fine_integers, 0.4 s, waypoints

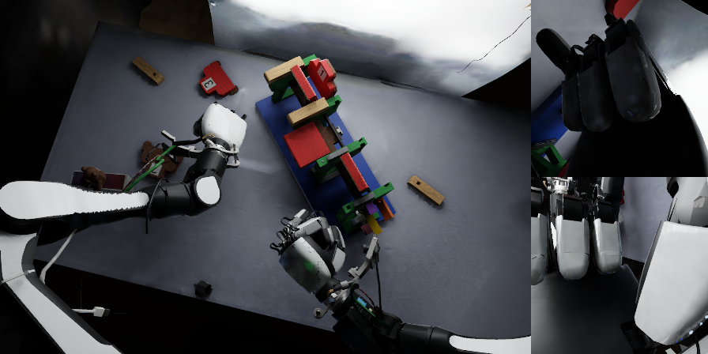R 313 -20 146, 48 12 -87, -21 -95 -25, 45, tips 43 108 72, 47 37 78, 26 78 11, 41 75 -2, 54 74 -18. L 445 233 41, -2 -18 -98, 100 -8 0, 23, tips 40 -96 75, 40 -46 77, 23 -72 15, 36 -75 1, 52 -72 -12. Camera 174 47 985, 24 6 -97, 25 -97 0
31325,-1968,14616,-28372,3991,-7018,4452,4277,10821,7243,4732,3744,7842,2566,7752,1059,4099,7482,-244,5403,7357,-1818,44482,23267,4094,22143,20383,-2075,2335,3953,-9597,7486,3973,-4582,7708,2341,-7243,1452,3639,-7467,73,5248,-7228,-1174

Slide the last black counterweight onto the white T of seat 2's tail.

31319,-1968,14605,-28392,3977,-6997,5013,4277,10818,7244,4734,3783,7833,2561,7751,1053,4099,7482,-244,5403,7357,-1818,44503,23285,2859,22168,20378,-1977,1976,3955,-9574,7480,3972,-4609,7699,2341,-7243,1451,3639,-7467,72,5246,-7228,-1177
